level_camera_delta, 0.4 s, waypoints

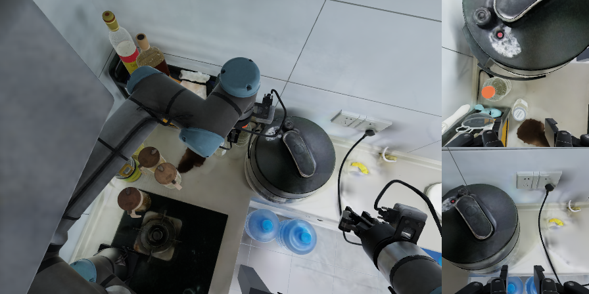R 325 593 21, 13 88 46, 96 0 -28, 35. L 47 681 282, 3 100 8, -22 8 -97, 57. Camera 1020, 0 95 31, 100 0 0

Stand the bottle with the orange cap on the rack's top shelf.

R500500500500500500501 L540617593502570522499
